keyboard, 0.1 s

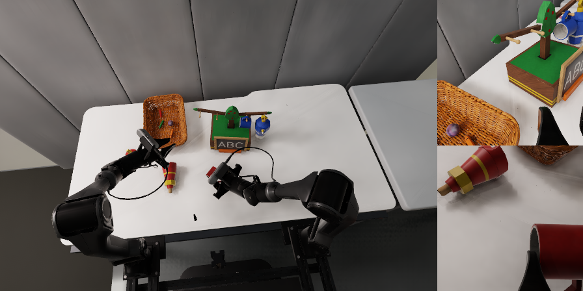R -19 873 328, -57 64 51, 60 -9 79, 44. L -188 776 419, 66 36 66, 68 10 -73, 24. Camera 982, -1 88 47, 100 1 0

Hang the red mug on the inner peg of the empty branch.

R> a8 r9 w5 i4 q6 l3 x13 L> a2 x1
